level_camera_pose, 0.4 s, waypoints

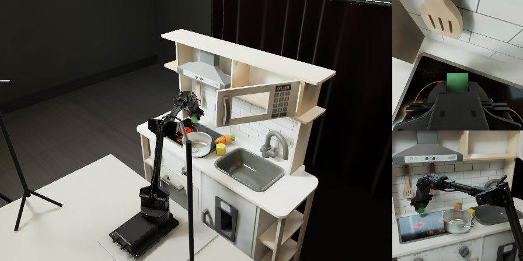R -11 741 1310, 20 87 46, 90 2 -44, 26. Camera 870, -1 53 85, 100 1 0
R497685578520587546590502456026

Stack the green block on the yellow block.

R519681548541586530557502418015
